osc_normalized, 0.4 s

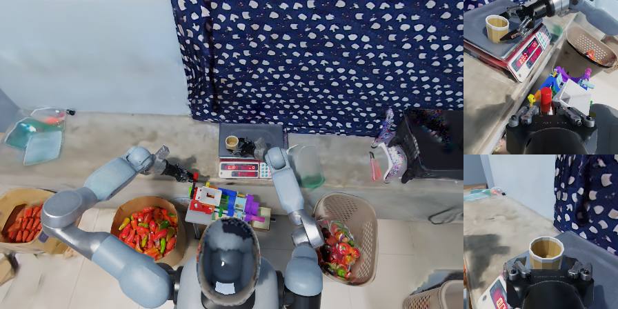R 711 20 129, 53 70 -48, 80 -60 1, 80. L 481 181 169, 8 -68 -73, -87 -40 28, 23. Camera -88 -12 1334, 52 2 -85, 4 -100 0

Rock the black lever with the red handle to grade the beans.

[-0.095, -0.128, 0.073, 0.000, 0.001, -0.001, -0.57, 0.000, 0.000, 0.000, 0.000, 0.000, 0.000, 0.58]
